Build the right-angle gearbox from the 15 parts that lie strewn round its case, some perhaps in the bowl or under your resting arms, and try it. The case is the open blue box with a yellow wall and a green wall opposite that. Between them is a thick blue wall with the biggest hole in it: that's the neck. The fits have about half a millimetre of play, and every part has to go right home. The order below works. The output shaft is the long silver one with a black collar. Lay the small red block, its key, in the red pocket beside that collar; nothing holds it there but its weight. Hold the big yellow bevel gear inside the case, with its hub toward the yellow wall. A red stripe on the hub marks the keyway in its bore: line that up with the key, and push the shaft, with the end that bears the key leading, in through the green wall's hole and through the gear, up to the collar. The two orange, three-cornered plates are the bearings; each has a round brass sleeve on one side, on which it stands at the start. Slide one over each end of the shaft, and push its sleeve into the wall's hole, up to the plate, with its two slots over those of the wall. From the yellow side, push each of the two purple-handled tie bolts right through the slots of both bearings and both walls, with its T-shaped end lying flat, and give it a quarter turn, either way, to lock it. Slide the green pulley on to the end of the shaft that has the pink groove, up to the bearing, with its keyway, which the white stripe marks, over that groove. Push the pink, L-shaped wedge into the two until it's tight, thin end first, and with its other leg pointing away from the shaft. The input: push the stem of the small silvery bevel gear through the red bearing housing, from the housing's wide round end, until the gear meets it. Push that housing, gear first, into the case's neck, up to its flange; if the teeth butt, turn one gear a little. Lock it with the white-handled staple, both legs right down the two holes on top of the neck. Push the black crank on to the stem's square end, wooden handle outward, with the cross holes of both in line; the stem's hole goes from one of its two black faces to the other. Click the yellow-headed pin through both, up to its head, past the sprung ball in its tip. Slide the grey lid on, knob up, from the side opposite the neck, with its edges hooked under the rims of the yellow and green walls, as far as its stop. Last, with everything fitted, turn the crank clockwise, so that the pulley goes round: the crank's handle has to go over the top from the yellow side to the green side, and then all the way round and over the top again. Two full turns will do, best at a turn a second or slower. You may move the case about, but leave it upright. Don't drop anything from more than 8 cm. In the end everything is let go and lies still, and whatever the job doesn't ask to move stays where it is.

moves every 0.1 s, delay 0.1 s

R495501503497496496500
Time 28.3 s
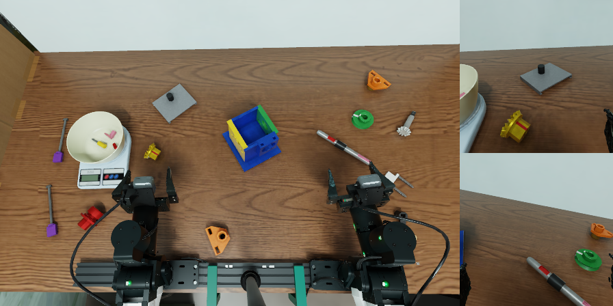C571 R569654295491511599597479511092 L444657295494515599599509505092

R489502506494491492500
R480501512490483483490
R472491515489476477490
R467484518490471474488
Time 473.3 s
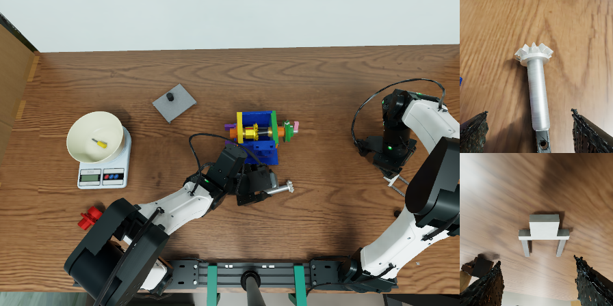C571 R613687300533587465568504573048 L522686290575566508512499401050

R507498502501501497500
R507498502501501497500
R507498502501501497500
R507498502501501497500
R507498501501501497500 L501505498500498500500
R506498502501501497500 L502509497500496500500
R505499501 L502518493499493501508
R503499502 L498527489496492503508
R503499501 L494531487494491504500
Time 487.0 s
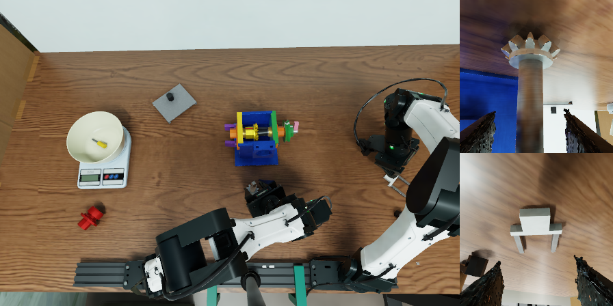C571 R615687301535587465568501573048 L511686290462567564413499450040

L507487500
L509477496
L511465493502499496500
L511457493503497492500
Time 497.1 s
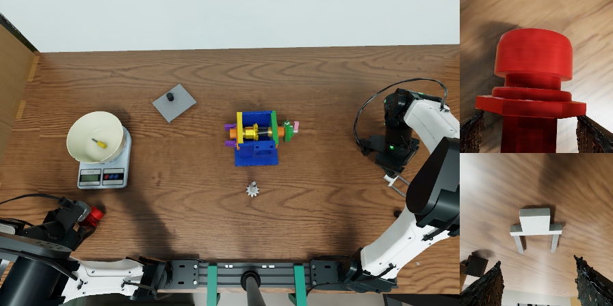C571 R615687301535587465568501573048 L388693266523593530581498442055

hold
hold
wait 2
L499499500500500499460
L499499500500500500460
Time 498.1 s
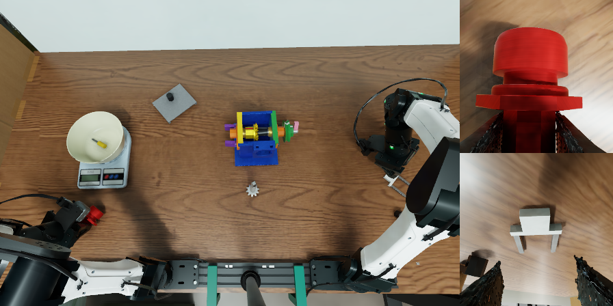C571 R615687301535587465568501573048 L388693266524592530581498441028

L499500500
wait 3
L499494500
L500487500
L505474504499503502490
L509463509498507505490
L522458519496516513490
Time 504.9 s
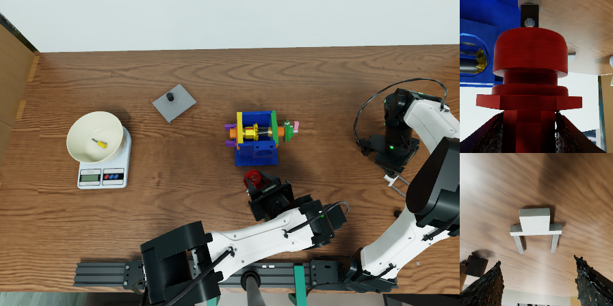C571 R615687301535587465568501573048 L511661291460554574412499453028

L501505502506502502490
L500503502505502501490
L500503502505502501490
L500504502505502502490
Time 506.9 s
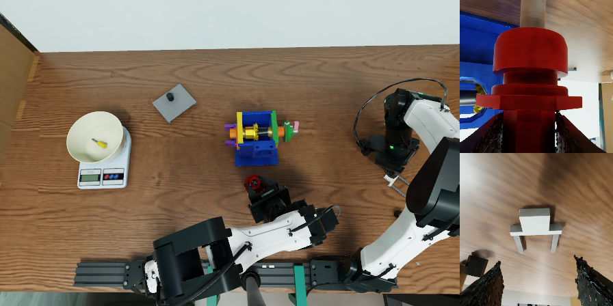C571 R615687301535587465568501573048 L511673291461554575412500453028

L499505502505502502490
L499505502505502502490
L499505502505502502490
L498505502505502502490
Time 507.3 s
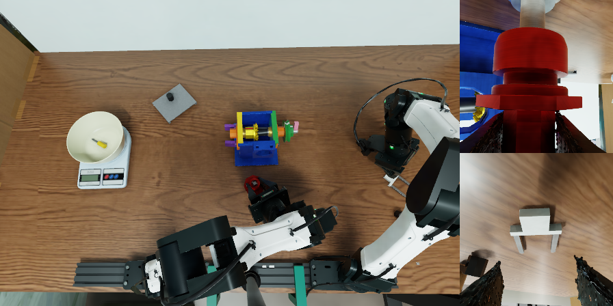C571 R615687301535587465568501573048 L511676291461554575412500453028

L498505502505502502490
L498505502505502502490
L498504502505502503490
L498505502505502503490
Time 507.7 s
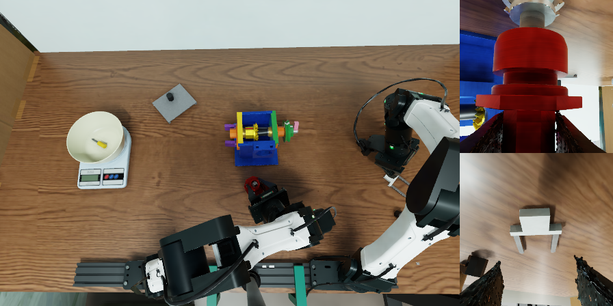C571 R615687301535587465568501573048 L511679291461554575412500453028

L498506502505502502490
L498505502505502502490
L497504502505502503490
L498505502505502503490
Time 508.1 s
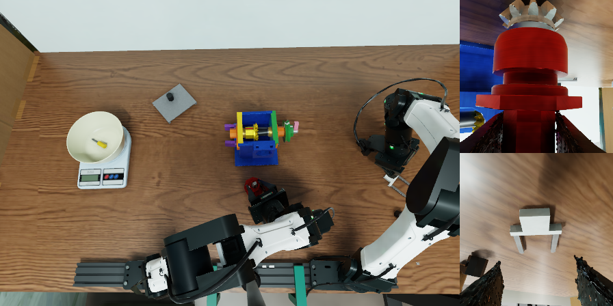C571 R615687301535587465568501573048 L511682291461554575412500453028

L498505502505502502490
L498502502505502502490
L497500501504502503490
L496500501504502503490
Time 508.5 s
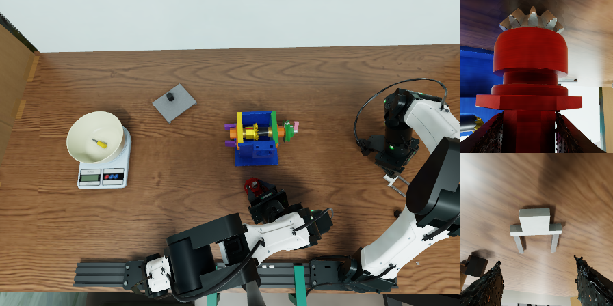C571 R615687301535587465568501573048 L511683291461553575411500453028

L497500501504502502490
L497500501504502502490
L497500501504502503490
L497500501504502503490
L497500501504502502490
L498499501504502502514
L498498501504502503510
L499498502504502502520
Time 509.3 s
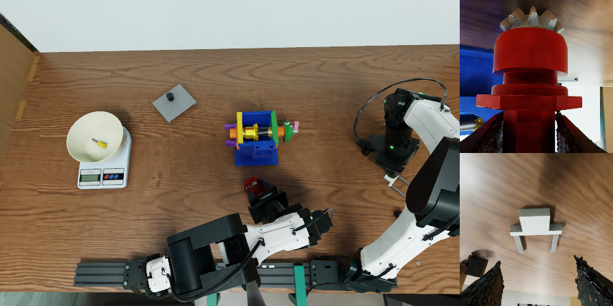C571 R615687301535587465568501573048 L511683291461552576411501454034

L500498502505502502511
L500497501504502502506
L500496501504502502500
L500487501503502501500
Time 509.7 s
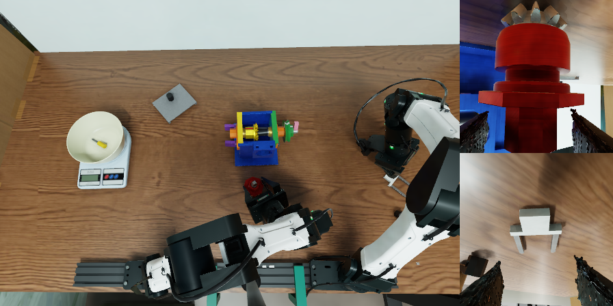C571 R615687301535587465568501573048 L511682291461552576411501454049

L500477500
L502471499493500495500
L507466500485499487500
L511466498475497481500
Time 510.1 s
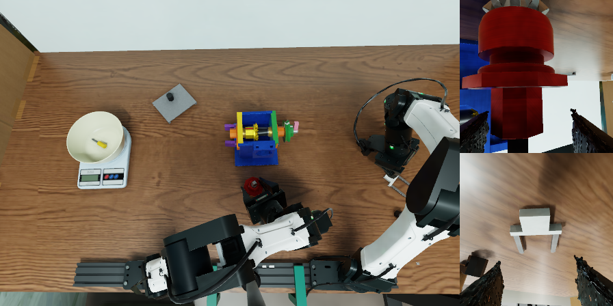C571 R615687301535587465568501573048 L510679290460554574411497454049

L507472497468496480500
L506483494470498483500
L507490491474500486500
L507495491483501491500
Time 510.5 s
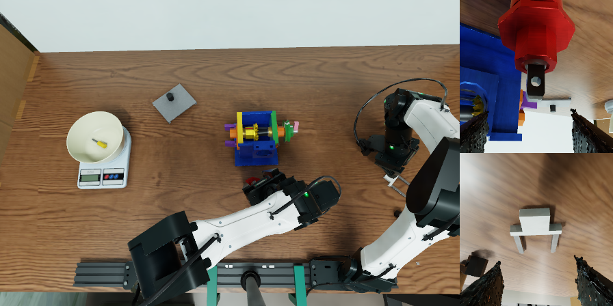C571 R615687301535587465568501573048 L512670291469580551414499449049

L506495494490502493500
L504494496495501495500
L503492499498501496500
L503490501500500496500
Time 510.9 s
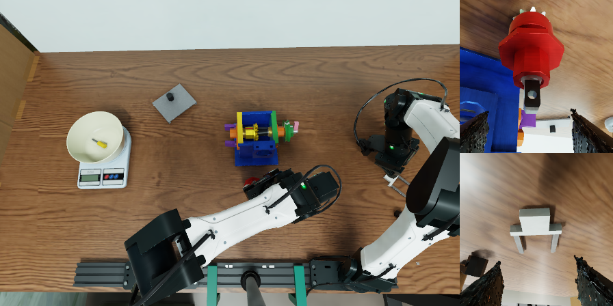C571 R615687301535587465568501573048 L513671289472586543414497450049

L502490502501500496500
L502490503501500496500
L502490503501500496500
L502490503501500496500
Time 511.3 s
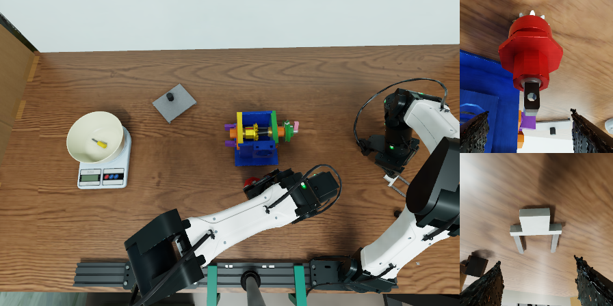C571 R615687301535587465568501573048 L513671288472586542414497450049

L502489503501500496500
L502489503502500496500
L502491502501503495500
L501493502501507494500
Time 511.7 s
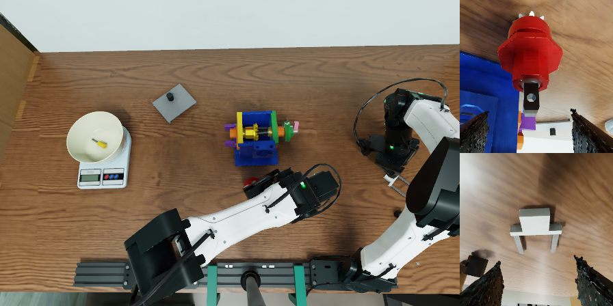C571 R615687301535587465568501573048 L513671288472586542413496450049

L498499503500508494500
L493505503499507497500
L492508502498506499500
L493507502499504500500
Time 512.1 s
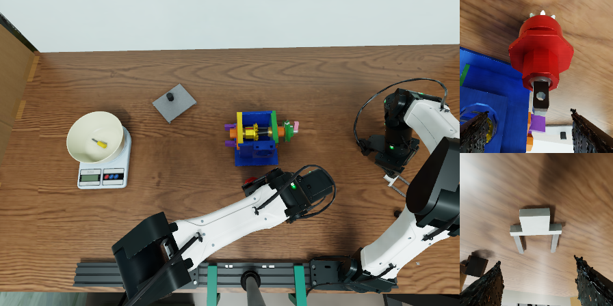C571 R615687301535587465568501573048 L513673290480588544410501456049

L494505502
L495504503
L494505503
L495504503
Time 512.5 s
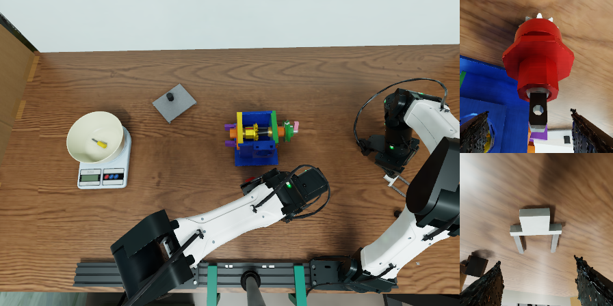C571 R615687301535587465568501573048 L513675291480588544409501458049

L495503502
L496501501
L496501500
L496500500
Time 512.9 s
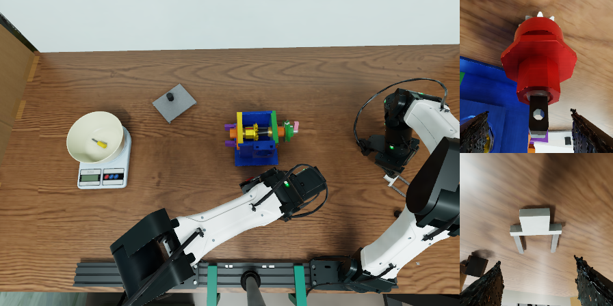C571 R615687301535587465568501573048 L512675291481588544409501458049

L496500500
L496500500
L496500500
L496500500
L497499500
L499498500
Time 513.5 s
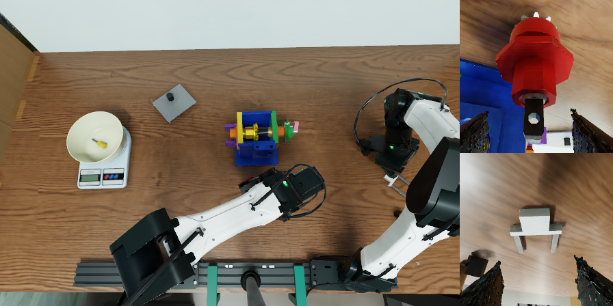C571 R615687301535587465568501573048 L512676291480588543409500458049

L500498500
hold
hold
L499501499
L498504498499500500500
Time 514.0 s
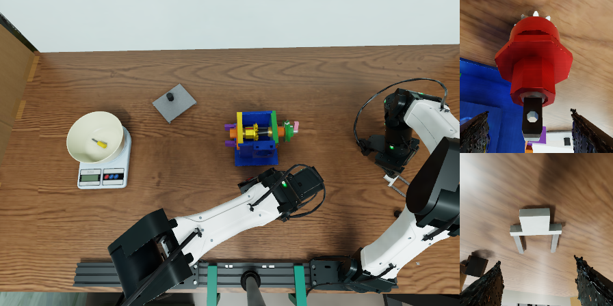C571 R615687301535587465568501573048 L512676291481588544409501458049

L498504498
L499503498
L500502499
hold
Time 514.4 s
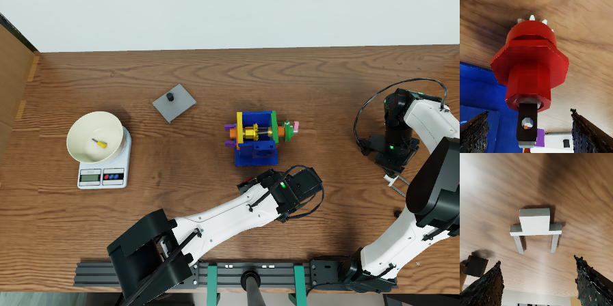C571 R615687301535587465568501573048 L511677291481588543409501458049

hold
L500502500499500501500
L500504500
L500503500
L500503500
L500503500
L500503500
L500503500
L500503500
L500503500
L500503500
L500503500499500502460
L500502500499500502460
L502500501500500500474
L502499501500500500489
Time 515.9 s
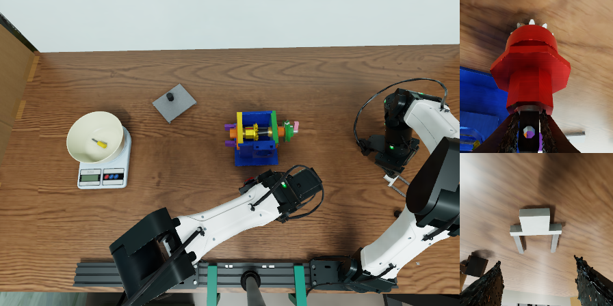C571 R615687301535587465568501573048 L511678291480588542409500458011

L502499501500500500490
L502499501500500500490
L502499501
L502499501
L502499501
L502499501
L502499501
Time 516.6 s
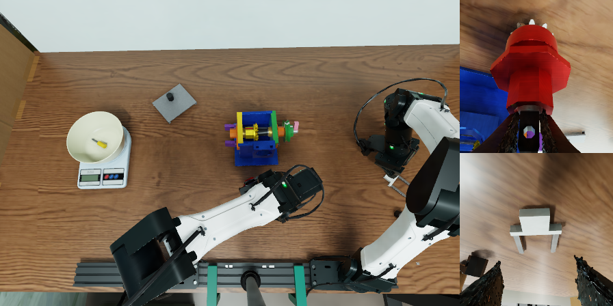C571 R615687301535587465568501573048 L511678291480588542409499458011

L502499501
hold
hold
hold
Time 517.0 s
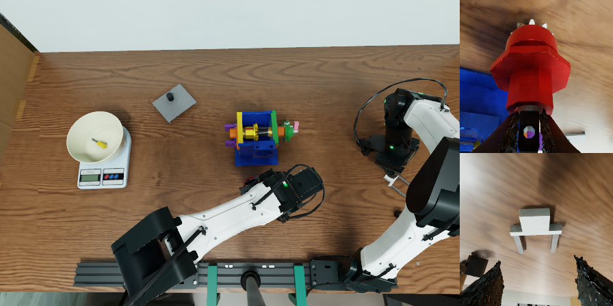C571 R615687301535587465568501573048 L511678291479588542409499458011

L501495500
L500490500501499499490
L502487500505492494490
L503484501509485489490
L504483502514477484490
L504482502518471480490
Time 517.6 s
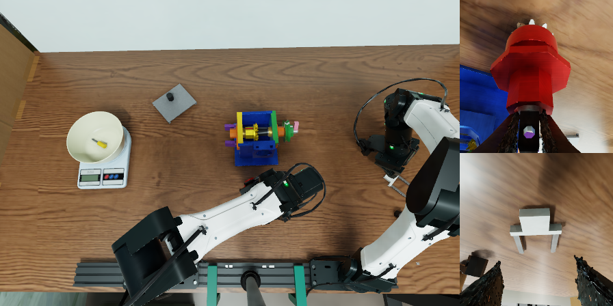C571 R615687301535587465568501573048 L511678290479589541414504448011

L504480501521468478490
L503480501522466476490
L499481501522466475490
L497483501522466474490
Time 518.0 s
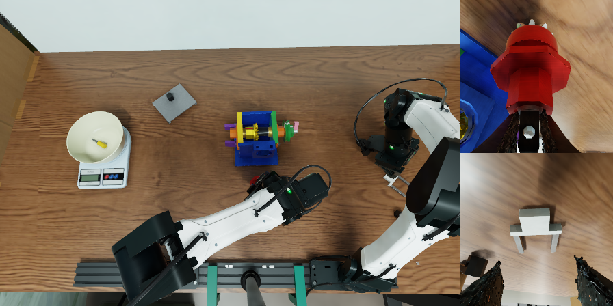C571 R615687301535587465568501573048 L514676290483586548433525430011

L497483501522466474490
L497483501522466473490
L498484501522467471490
L497484502522467470490
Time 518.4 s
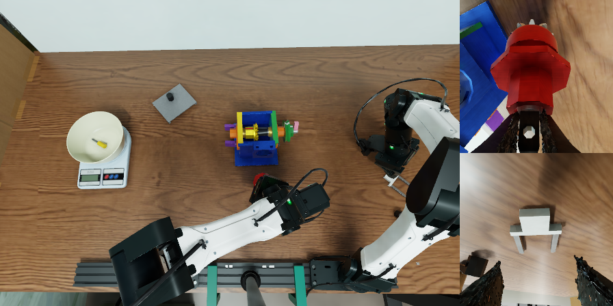C571 R615687301535587465568501573048 L515676290485582556466549420011

L497484502522468469490
L497484502521468469490
L497484502521469468490
L497484502521469467490
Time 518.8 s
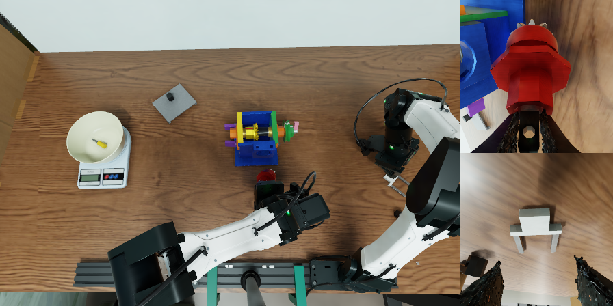C571 R615687301535587465568501573048 L516677289489576563506564424011

L497484502521470466490
L496484502520470465490
L496484503520471464490
L496484503520471464490
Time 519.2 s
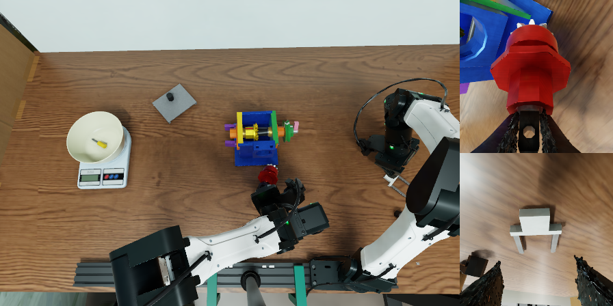C571 R615687301535587465568501573048 L518678288492570571550564442011

L496484502520472464490
L496484502520473463490
L496485502519474463490
L494486502518474463490
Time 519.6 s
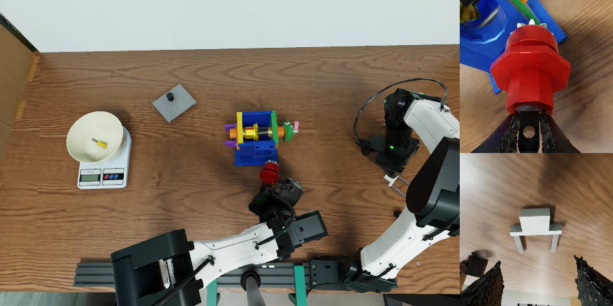C571 R615687301535587465568501573048 L520679288497563578582547466011

L494487502518475463490
L494488501517475463490
L493489501516479470490
L492489502514482475490
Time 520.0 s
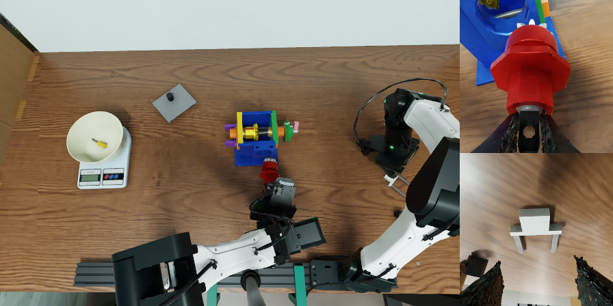C571 R615687301535587465568501573048 L521678288500556583598516490011

L491491502512487484490
L490491502511491490490
L491491501510494495490
L490491501509496498490
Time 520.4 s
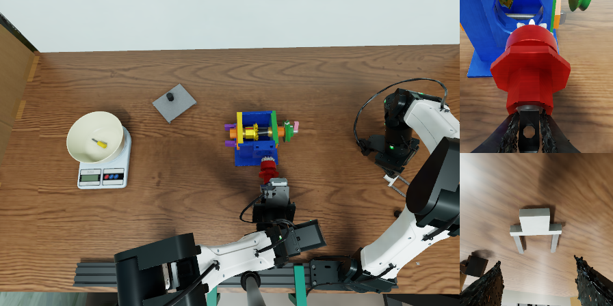C571 R615687301535587465568501573048 L521678288500553585600502499011

L490491501508496500490
L490491501508497501490
L491490501508497501490
L491490501508498501490
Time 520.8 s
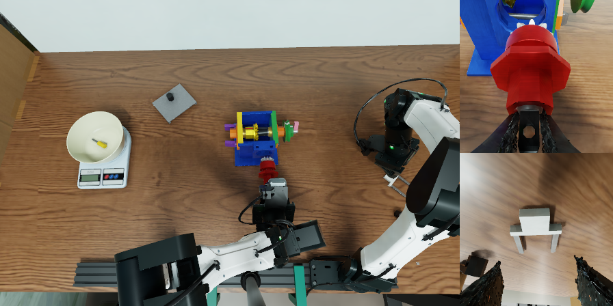C571 R615687301535587465568501573048 L521679288500553585600500500011

L491490501508498501490
L491490501508498502490
L491490501508498502490
L491490501508498501490
L491490501508498501490
L491490501508498502490
L491490501508498501490
L491490501508498501490
L491490501508498501490
L491490501508498501490
L491490501508498501490
L493489501507498501490
L496489502506498500490
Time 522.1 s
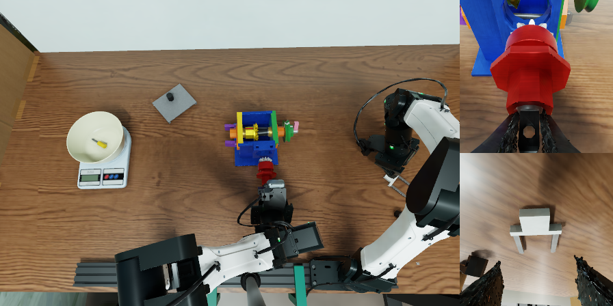C571 R615687301535587465568501573048 L520679288498551586600502501011

L497490502505498499490
L498491502504498499490
L498492501503499499490
L499493501
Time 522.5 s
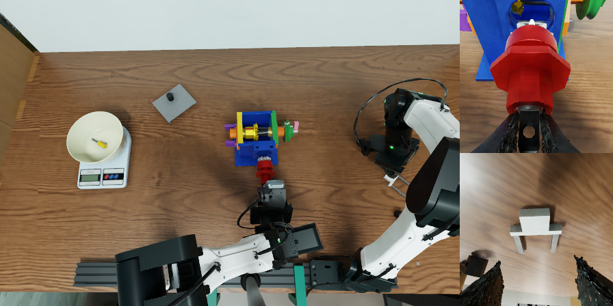C571 R615687301535587465568501573048 L519678288498549587600502502011

L499493501
L498493501
L499493502
L499494504
L499494505
L498494506503500501490
L497495506502500502490
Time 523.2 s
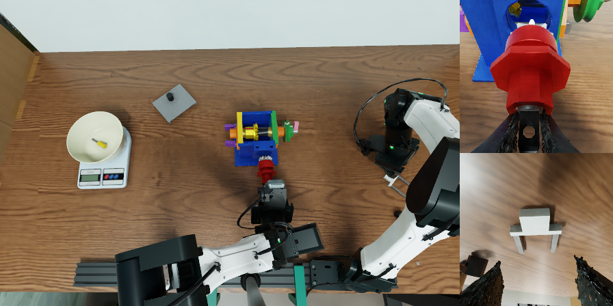C571 R615687301535587465568501573048 L520678288499548588600500501011

L496495506502500502490
L496495506
L495495506
L495495505
